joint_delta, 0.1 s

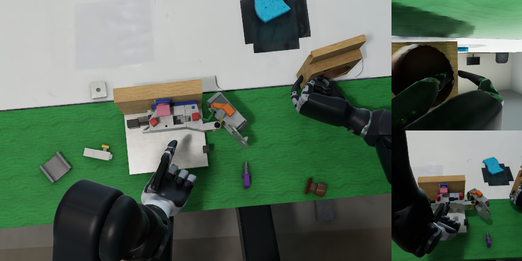R joints -44 -43 50 40 -111 6 -59, 564 -223 53, 93 24 -28, -25 97 1, 6, tips 7 101 170, 9 128 182, -6 94 121, -25 98 124, -43 98 120. L joints -124 12 -146 -38 99 -16 -34, 420 59 154, 96 -30 0, 1 3 -100, 21, tips 5 116 163, 5 163 167, 14 113 108, 34 116 106, 51 119 104. Camera 306 23 1218, 13 -1 -99, -5 -100 0

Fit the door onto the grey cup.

R479523501559496510469494i500500500l500500500 L500500500500500500500499t500499500i500501500
